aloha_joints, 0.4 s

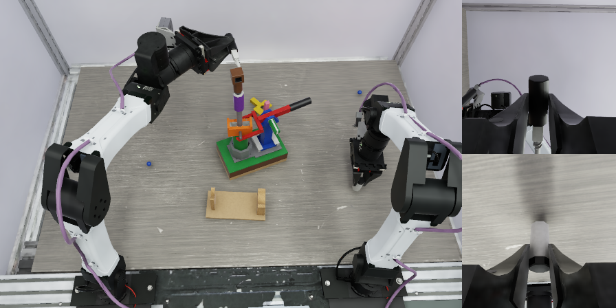R joints -7 100 66 -57 1 0, 262 -340 49, -2 0 -100, -13 -99 1, 20. L joints -21 103 85 19 26 -90, 471 14 356, 68 -73 0, 0 0 100, 20. Camera -182 16 959, 51 -1 -86, -3 -100 -1
[-0.365, 1.800, 1.480, 0.328, 0.458, -1.565, 0.23, -0.129, 1.749, 1.156, -0.993, 0.011, 0.000, 0.22]

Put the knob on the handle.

[-0.365, 1.800, 1.480, 0.328, 0.457, -1.565, 0.07, -0.045, 1.657, 1.287, -1.129, 0.096, -0.099, 0.09]
